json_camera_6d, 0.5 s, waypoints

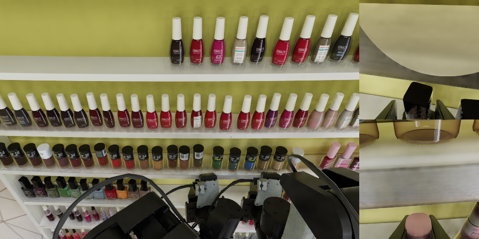R 210 186 673, 7 -44 89, 100 4 -6, 17. L 52 194 695, -18 -46 87, 98 -11 14, 34. Camera 503, -1 -78 -63
{"right": {"position": [0.210, 0.186, 0.673], "rotation": [0.008, -0.895, -0.445, 0.997, 0.039, -0.060], "gripper": 0.017}, "left": {"position": [0.052, 0.194, 0.695], "rotation": [-0.034, -0.881, -0.473, 0.984, -0.113, 0.139], "gripper": 0.034}}

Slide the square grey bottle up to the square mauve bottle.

{"right": {"position": [0.214, 0.194, 0.690], "rotation": [0.013, -0.895, -0.447, 0.996, 0.049, -0.070], "gripper": 0.031}, "left": {"position": [0.048, 0.186, 0.699], "rotation": [-0.034, -0.878, -0.478, 0.987, -0.105, 0.122], "gripper": 0.010}}
